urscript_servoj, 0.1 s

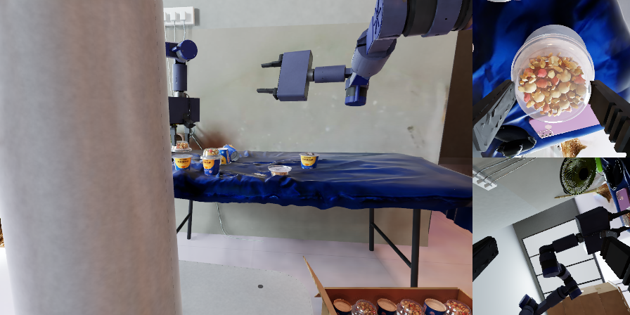R joints -50 88 98 -84 95 81 10, 463 -131 319, 30 95 0, -36 11 -93, 82. L joints 16 100 -39 -63 -14 90 65, 415 145 111, 2 4 -100, -91 42 0, 53. Camera -411 -202 217, 97 18 -18, 18 -98 0
servoj([-0.8775, 1.5317, 1.7077, -1.4617, 1.6566, 1.4106, 0.1756]) # right
rq_move(1) # right
servoj([0.2747, 1.7468, -0.6838, -1.0962, -0.2363, 1.5641, 1.1414]) # left
rq_move(91) # left

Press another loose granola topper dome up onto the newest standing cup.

servoj([-0.8696, 1.5299, 1.7071, -1.4553, 1.6577, 1.4143, 0.1736]) # right
rq_move(0) # right
servoj([0.2754, 1.7548, -0.6763, -1.0878, -0.2304, 1.5651, 1.1330]) # left
rq_move(102) # left
